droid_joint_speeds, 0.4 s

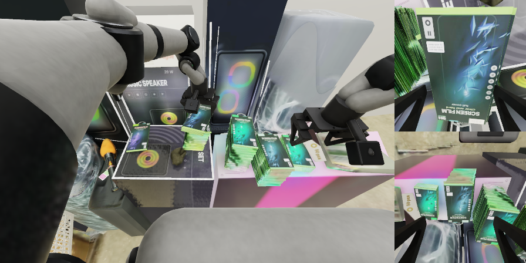R joints -39 114 -22 -147 -22 -55 -52, 320 -235 220, 10 0 -99, 0 100 0, 89. L joints -84 8 -78 -43 -51 -74 -29, 538 47 147, 0 -5 -100, 29 96 -5, 89. Torso joints 529. Base. Camera 65 60 520, 70 0 -72, 0 -100 0

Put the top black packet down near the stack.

[0.00, 0.00, 0.00, 0.00, 0.00, 0.00, 0.00, 0.01, 0.00, 0.01, -0.02, -0.02, 0.02, 0.00, -0.02, 0.00, 0.000, 0.000, 0.000, 0.000]
